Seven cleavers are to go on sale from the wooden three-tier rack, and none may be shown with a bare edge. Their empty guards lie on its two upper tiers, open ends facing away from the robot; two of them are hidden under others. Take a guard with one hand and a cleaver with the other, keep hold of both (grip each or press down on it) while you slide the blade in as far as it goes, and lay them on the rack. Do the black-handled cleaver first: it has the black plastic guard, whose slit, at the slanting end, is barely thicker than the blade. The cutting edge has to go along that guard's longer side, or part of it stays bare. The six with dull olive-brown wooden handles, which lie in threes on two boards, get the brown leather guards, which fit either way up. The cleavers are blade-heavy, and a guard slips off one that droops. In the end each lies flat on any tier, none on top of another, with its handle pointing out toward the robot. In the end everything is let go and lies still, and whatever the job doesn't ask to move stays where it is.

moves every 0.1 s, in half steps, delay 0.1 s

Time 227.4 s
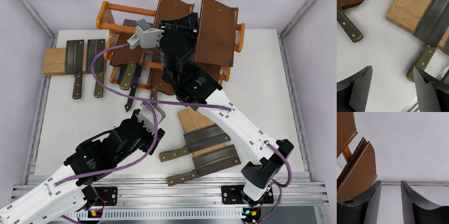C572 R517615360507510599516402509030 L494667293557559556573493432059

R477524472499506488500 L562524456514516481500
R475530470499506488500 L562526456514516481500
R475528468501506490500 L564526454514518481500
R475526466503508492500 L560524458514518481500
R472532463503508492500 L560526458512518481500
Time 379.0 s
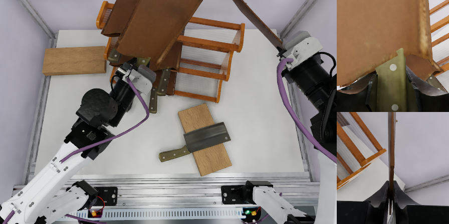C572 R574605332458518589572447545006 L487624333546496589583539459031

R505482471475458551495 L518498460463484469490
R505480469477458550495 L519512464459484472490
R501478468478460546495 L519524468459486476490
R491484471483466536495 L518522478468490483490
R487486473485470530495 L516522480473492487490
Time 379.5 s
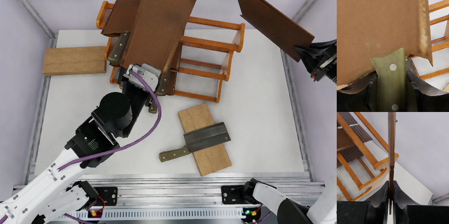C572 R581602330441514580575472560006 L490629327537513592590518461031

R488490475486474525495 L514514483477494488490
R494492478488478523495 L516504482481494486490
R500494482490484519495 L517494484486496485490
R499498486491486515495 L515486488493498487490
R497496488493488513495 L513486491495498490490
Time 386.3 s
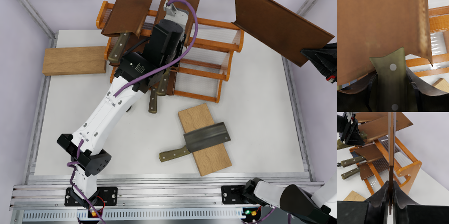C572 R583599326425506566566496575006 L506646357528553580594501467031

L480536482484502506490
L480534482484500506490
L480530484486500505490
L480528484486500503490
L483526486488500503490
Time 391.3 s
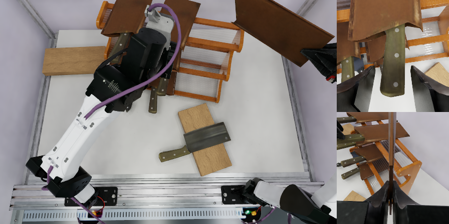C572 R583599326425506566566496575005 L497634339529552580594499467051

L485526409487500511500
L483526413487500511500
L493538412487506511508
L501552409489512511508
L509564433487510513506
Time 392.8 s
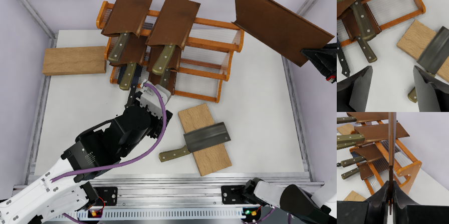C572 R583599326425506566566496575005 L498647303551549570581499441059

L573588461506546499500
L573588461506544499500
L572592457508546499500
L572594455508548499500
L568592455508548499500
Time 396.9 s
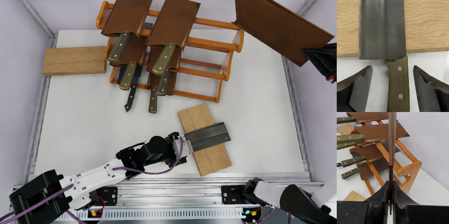C572 R583599326425506566566496575005 L520700284584547526528503404059

hold
hold
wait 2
L500528496495500509500
R498500500 L497556490491502515500
R496500500 L495576486488502521500
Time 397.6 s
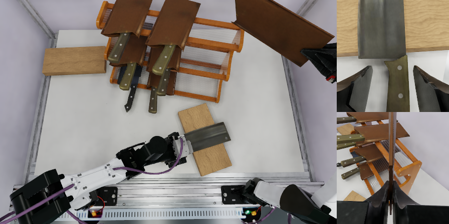C572 R583599326425506566566496575005 L520702284583549525528503404059

R494500499 L494578482488502521500
R492500499500498500495 L494558484492502517500
R488500499 L495544488493502513500
R486498497500496500495 L495532492495500509495
R482498498 L495526494495500509495
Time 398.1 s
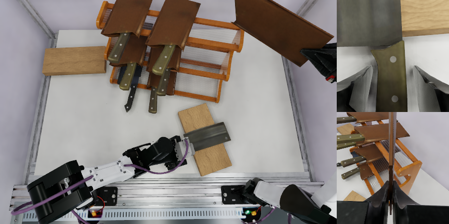C572 R583599326425506566566496575005 L519715281578560521526499404058

R484498498500494500495 L494520497497500506487
R482498498 L492520497497500508490
R482498498500494500495 L490520497497498508460
R480498498500494500495 L488520497497498510460
R480498498500494500495 L488520499497496510463
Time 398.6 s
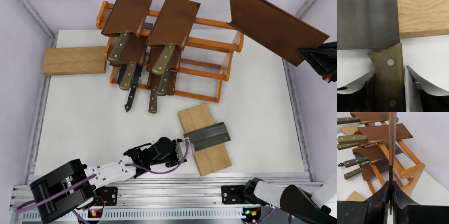C572 R580599326423506564563496577005 L520715281579559520525499403032

R480498498500494500495 L488520497497496510469
R480498498500494500495 L494508501499498506469
R480498498500494500495 L498496504502498502469
R482498498 L505466508505498493490
R484498498500494500495 L511438511511498485490
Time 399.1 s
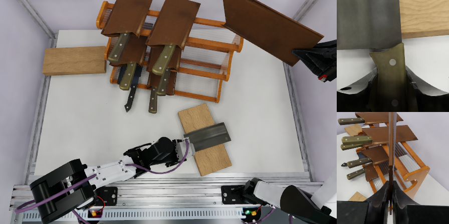C572 R577599326421506561561496579005 L520715281579559520525499403032

R486498497 L517408514514498479490
R484498498 L518380516517498470490
R482498498500494500495 L524354520523498464490
R484498498 L526358522522498462490
R484498500 L518356516521500464490
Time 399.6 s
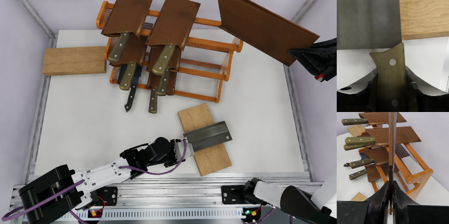C572 R575599326419506559559496581005 L519706281582553522525501403032

R484498500502494500495 L507358513519500468490
R484498500 L505370510517500472490
R486498499 L495362515521500472490
R486500497500496500495 L486356523526500473490
R486498497 L480362526528500475490
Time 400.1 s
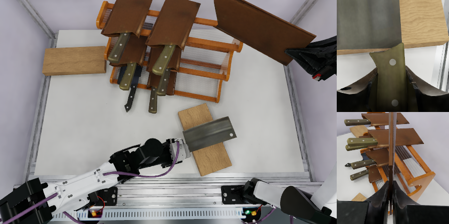C572 R573599326418506557557495582005 L517693280585546523525504403032

R484498498500496500495 L473354535532500477490
R484498498500494500495 L471350537538502476490
R484498498 L468346539540502478490
R488498497 L483362534536502476490
R488498497 L481356532540504478490
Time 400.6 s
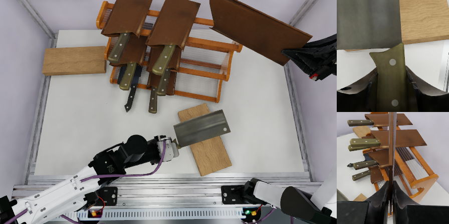C572 R571599326417506555555495583005 L508683284586542529525513404032

R488498499500496500495 L475356533542504478490
R486498499 L462348538546504479490
R488498499 L473356533542502478490
R490498499 L490368525536504478490
R490498499500498500495 L486370521540506480490
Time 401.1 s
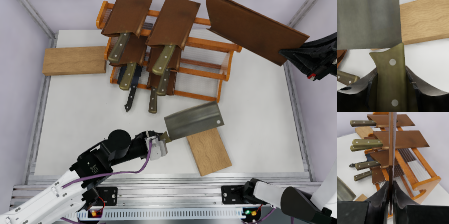C572 R570599326416506554553495584005 L501672289587536535526527407032

R488498499500496500495 L470366527545506484490
R486498499 L451350537553502483490
R488498499 L465352530548502481490
R488498499500496500495 L467348527552506481490
R486498499 L464356524553508487490
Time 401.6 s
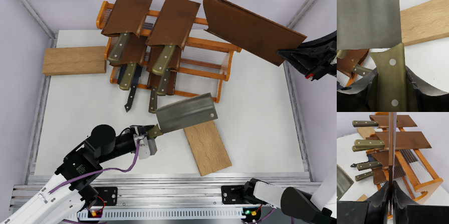C572 R568599326415506552552495585005 L494664293586532539525539411032

R486498499500496500495 L453360529555506491490
R484498500 L441354536560502492490
R486498501500496500495 L443348532562506492490
R486498501 L445352530562508494490
R486498501500496500495 L445358532562508496490
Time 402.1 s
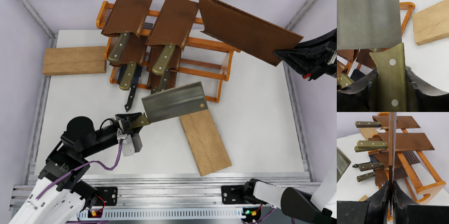C572 R566599325414506550550495587005 L482652302585525547525558422032

R484498502500496500495 L445364530562510500490
R484498502 L450372527559510502490
R484498502500496500495 L451378531557510504490
R486498501500496500495 L453384535555510505490
R486500501 L453392535553510507490
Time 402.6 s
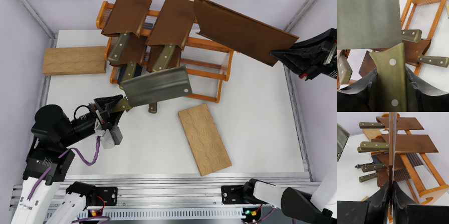C572 R564599325412506548548495588005 L470641311584518552524573436032

R486500501500496500495 L452392539553510507490
R484498502 L454388539557510508490
R486500501500496500495 L454384539559512508490
R484500502500496500495 L454384541559510510490
R484500502498496500495 L452386543559510510490
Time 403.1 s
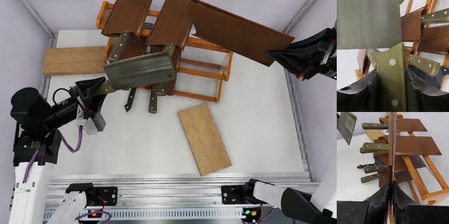C572 R561599325411506545545495589005 L457634323583512555520585452032

R484500502498494500495 L454388543559510512490
R484500502 L454392547557508512490
R486498499500496500495 L455394549555508513490
R483494496500494500495 L453396551554506515490
R481494494 L453400553552506515490
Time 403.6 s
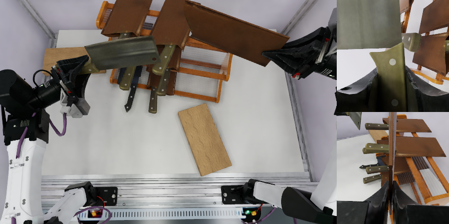C572 R559600325410506543543496590005 L448627335583505556516594469032

R481494492502494500495 L451404555550504515490
R479492492502494500495 L453408555548504513490
R479492492502494500495 L455412557546502514490
R477494492502494500495 L459414554544502514490
R479494492502494500495 L468418541539500512490
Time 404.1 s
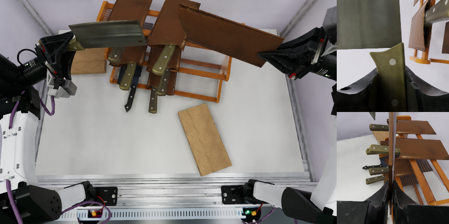C572 R557600324408506540540496592005 L438620349584498554509599488032

R477494492502494500495 L477420534537500512490
R477494492502494500495 L484424526533500511490
R479494492502494500495 L490428519529500509490
R481494492500494500495 L501434508523500506490
R483496494 L510444497516500502490
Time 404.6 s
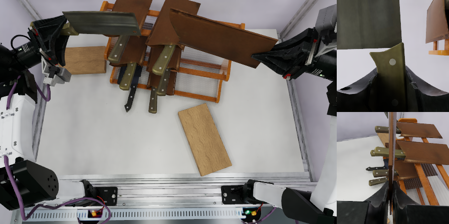C572 R553599323407505536535495593005 L436615357586495551504600502032

R481494492500494500495 L515444490514500503490
R481494492 L515446490512500501490
R485496493 L515448490510500499490
R487496493500496500495 L517448490510500499490
R487496493 L517448492508498499490
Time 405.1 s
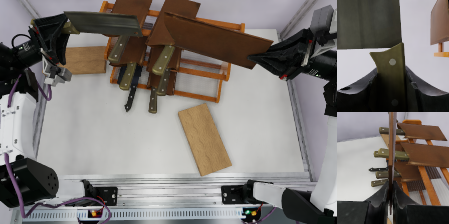C572 R550599322406505533533495594005 L437614357587494548502600507032

R485496493500496500495 L515452492
R487496495 L511452493
R492496497 L505452493504496498490
R496496496 L501452494504494498490
R496496498 L499452494506494497490
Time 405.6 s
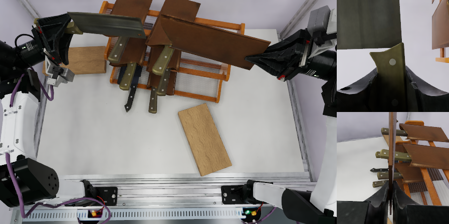C572 R549599322405505531531495595005 L439614357588494546502600508032

R496496498 L499452494506494497490
R496496498 L499452494506494497490
R496496498 L499452494504494498490
R496496498 L499454494504494498490
R496496498 L500456496504494498490
R496496498 L500464496502494498490
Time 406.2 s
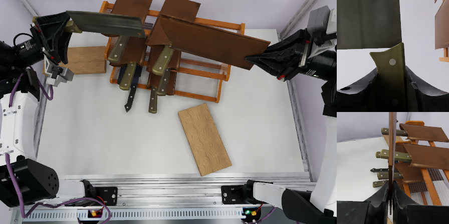C572 R549599322405505531531495595005 L439612356588494546502599510032

R498496498 L500466496500494496490
R500496500 L500466496500494496490
L500466496500494496490
R502496500 L500466496500494496490
L500466496502494498490
L500468496502494498490
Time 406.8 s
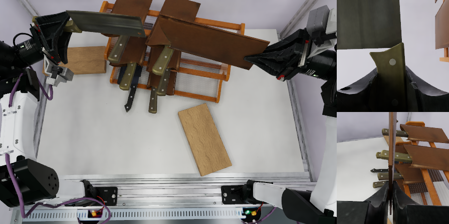C572 R548599322405505531530495595005 L439612356588494546502600510032

L500468496502494498490
L500466496502494498490
L500466496502494498490
L500466496502494498490
L500466496502494498490
L500466496502494498490
L500468496502494498490
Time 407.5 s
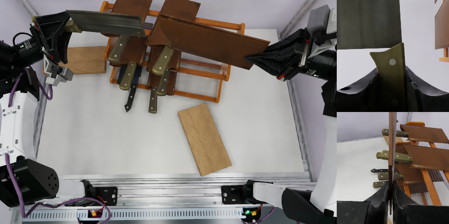C572 R548599322405505531530495595005 L440611356588494546502600509032

L500474498502494498490
L498476498502494498490
L498474496502494498490
L498474498502494498490
R500498500504500500495 L512474495502498498490
R500496500506500499495 L525474493502500498490
R500496500506500499495 L525476493
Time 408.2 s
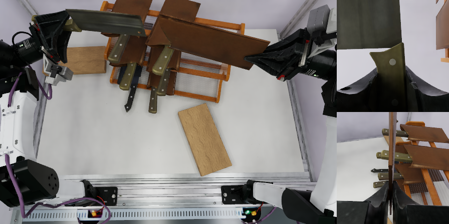C572 R548599322405505531531495595005 L440611356589494546502600509032

R500496500508500499495 L527474493502502498490
R500496500508500497495 L522474494
R500496500508500497495 L516474494502498498490
R500496498506500497495 L516474494502498498490
R500496498506500499495 L516474494504498498490
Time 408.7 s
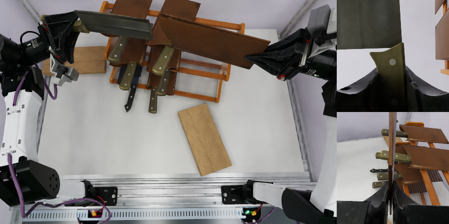C572 R548598322405505531531494595005 L446611355591494542503600508032

L516472494
R500498502506500499495 L516472494504498498490
R498500500 L512474495
R498502498502498500495 L508474495
R498502498 L502474496504496498490
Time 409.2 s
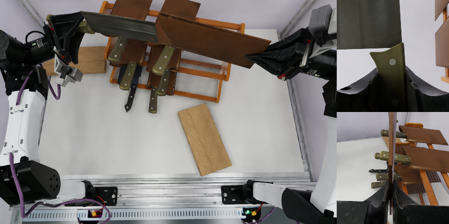C572 R548598322405505531531493595005 L449611355592494539503600508032

R498502498 L500474496504494498490
R496502498 L498474496504494498490
R498502498 L498474496504494498490
R498502498 L498474496504494498490
R498502498 L498474496504494498490
R498502498 L498474496504494498490
R498502498 L498474496504494498490
R498502498 L498474496504494498490
R498502498 L500476496
R498502498 L501478494
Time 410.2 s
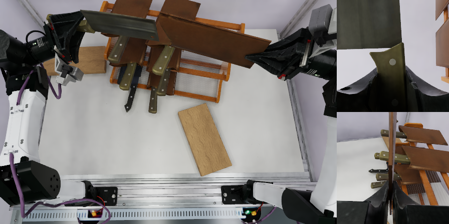C572 R548597322405505531531493595005 L449610356591493540504600508032

R498502498 L501480492
R498502498 L501480490
R498502498 L501480490
R498502498 L501480490
R498500496 L501480490
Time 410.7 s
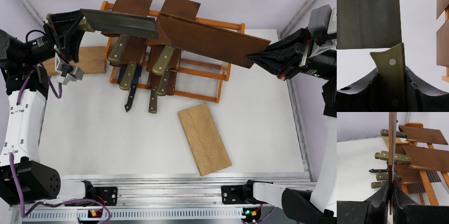C572 R548598322405505531531493595005 L449610356591493541504600508032

R498498496 L501480490
R498496496 L501480490
R498496496 L501482492
R497496494 L501486494
R498496496 L500494498
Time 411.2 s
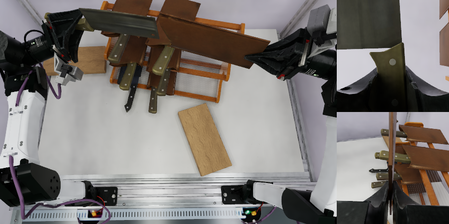C572 R548598322405505531531493595005 L449608355591493541504599510032

R498496496 L500504502
R497496494 L500508504
R498496496 L500508504
R498496496 L498508504
R500496496 L498508504
R500496496 L498508504
R500496496 L498508504
R500496496 L498508504
R500496496 L498508504
R495492492 L498508504
R493490491504498500495 L498508504
R491486489506496499495 L494508505
R491484489506496499495 L490508505
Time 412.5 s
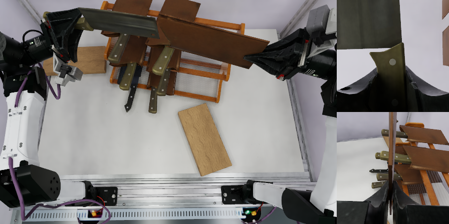C572 R548598322405505530530493595005 L449607354591492541504599511032

R491484489506496499495 L508508501498502500490
R491484489506496499495 L526508499498508500490
R489486487506496499495 L538508496496510500490
R489486489506496499495 L544508494496512500490
R489488489506496499495 L542508494496510500490
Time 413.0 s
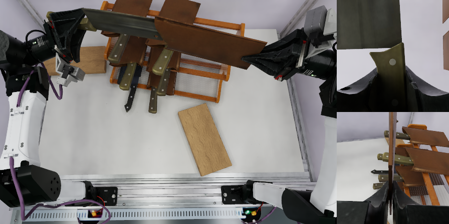C572 R546598321404505528528493596005 L453606353592492538504599511032

R491488491506498499495 L536508495498510500490
R495488490 L522508498498506500490
R495488492 L520508498498506500490
R495488492 L518508498
R495488490504498500495 L520508498498506500490
